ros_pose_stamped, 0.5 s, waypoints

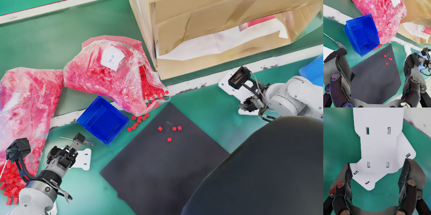R 242 -402 27, 37 -6 -93, 7 -99 9, 84. L 467 129 204, 45 -72 -53, -23 -67 71, 90. Camera 201 43 1024, 21 -19 -96, -67 -74 0
right_pose: {position: {x: 0.2417, y: -0.4023, z: 0.0274}, orientation: {x: 0.981, y: 0.044, z: 0.188, w: 0.037}}
right_gripper: {position: 0.0843}
left_pose: {position: {x: 0.4675, y: 0.1293, z: 0.2038}, orientation: {x: 0.875, y: -0.010, z: 0.262, w: 0.407}}
left_gripper: {position: 0.0901}

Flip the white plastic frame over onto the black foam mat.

right_pose: {position: {x: 0.2418, y: -0.4037, z: 0.0248}, orientation: {x: 0.980, y: 0.045, z: 0.189, w: 0.039}}
right_gripper: {position: 0.0555}
left_pose: {position: {x: 0.4676, y: 0.1293, z: 0.2039}, orientation: {x: 0.875, y: -0.010, z: 0.262, w: 0.406}}
left_gripper: {position: 0.0895}
